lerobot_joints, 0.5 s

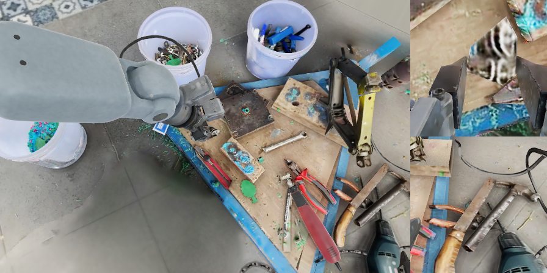R joints -90 65 21 116 22 -26 8, 433 -205 214, 82 15 -55, 18 -98 0, 101. L joints -7 -33 90 -80 -77 21 5, 470 309 79, 27 -21 -94, -60 -80 0, 34. Camera 257 171 752, 27 19 -94, 55 -84 -1
{"right_j1.pos": -89.6, "right_j2.pos": 64.7, "right_j3.pos": 21.5, "right_j4.pos": 116.0, "right_j5.pos": 21.8, "right_j6.pos": -25.9, "right_j7.pos": 7.8, "right_grip.pos": 100, "left_j1.pos": -6.7, "left_j2.pos": -33.4, "left_j3.pos": 89.9, "left_j4.pos": -80.4, "left_j5.pos": -77.1, "left_j6.pos": 21.0, "left_j7.pos": 4.7, "left_grip.pos": 34}

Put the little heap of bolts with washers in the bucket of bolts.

{"right_j1.pos": -89.6, "right_j2.pos": 64.7, "right_j3.pos": 21.5, "right_j4.pos": 116.0, "right_j5.pos": 21.8, "right_j6.pos": -25.9, "right_j7.pos": 7.8, "right_grip.pos": 100, "left_j1.pos": -11.4, "left_j2.pos": -25.6, "left_j3.pos": 84.2, "left_j4.pos": -85.5, "left_j5.pos": -90.5, "left_j6.pos": 27.8, "left_j7.pos": -5.8, "left_grip.pos": 0}
